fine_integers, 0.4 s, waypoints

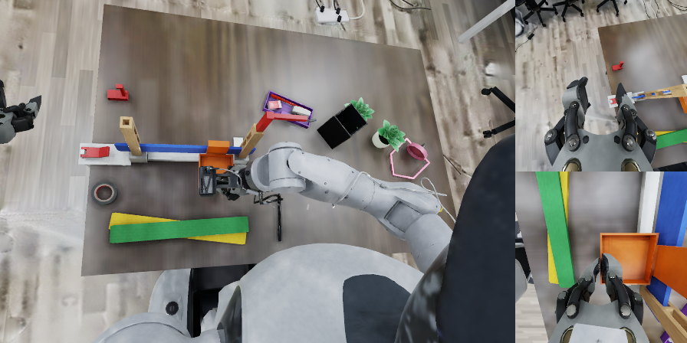R 299 97 77, 1 50 -87, 100 -1 0, 3. L 434 490 270, 82 -16 -56, -19 -98 0, 47. Camera 141 208 875, 24 -26 -94, -6 -96 26
29902,9721,7695,-19412,-19196,-5207,281,43369,49043,27046,26837,-2514,14308,4687

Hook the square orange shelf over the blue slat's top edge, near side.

29890,9678,6612,-19355,-19199,-5221,0,43409,48988,26994,26853,-2496,14299,4694
